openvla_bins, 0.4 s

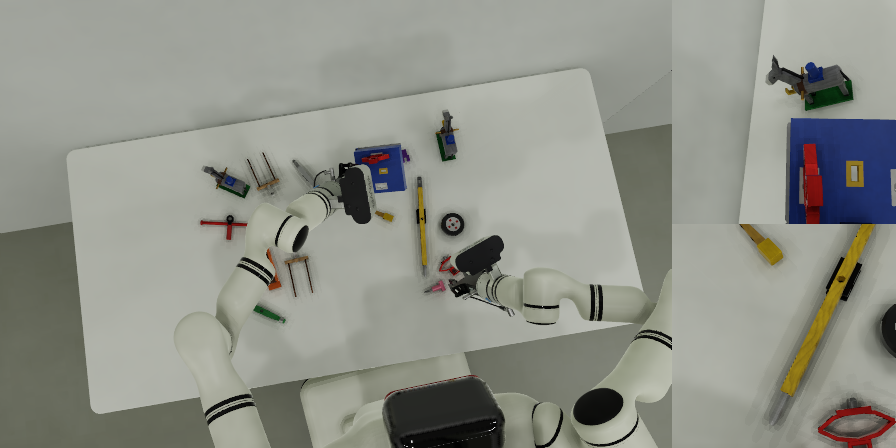R 269 119 1328, -22 -3 98, 87 -46 18, 29. L 47 -94 1253, 42 -33 85, 17 94 29, 22. Camera 1385, -1 -16 -99

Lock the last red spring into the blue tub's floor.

135 133 134 134 135 117 128 128 128 128 128 128 128 0
